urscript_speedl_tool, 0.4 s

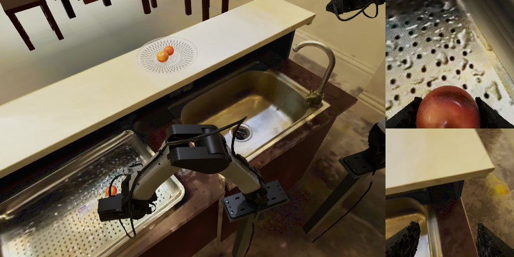R 490 449 918, -28 59 76, 94 0 34, 51. L -227 793 400, -17 68 71, 97 -2 25, 45. Camera 814, -5 77 63, 100 6 0

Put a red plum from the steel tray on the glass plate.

speedl(in_tool([0.000, 0.000, 0.000, 0.00, 0.00, 0.00]), a=5) # right
rq_move(116) # right
speedl(in_tool([0.153, 0.059, -0.076, 0.13, -0.12, -0.24]), a=5) # left
rq_move(139) # left
